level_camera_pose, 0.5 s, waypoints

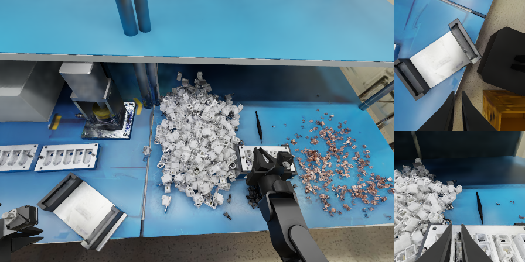R 217 471 216, -5 23 97, 100 4 4, 12. L -273 420 1, 31 94 14, 41 0 -91, 9. Camera 553, 7 86 51, 100 -8 0
R554618304495523597600504504012 L432605250531594514541500409009

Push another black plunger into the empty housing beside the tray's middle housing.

R555621304495524597600504504011
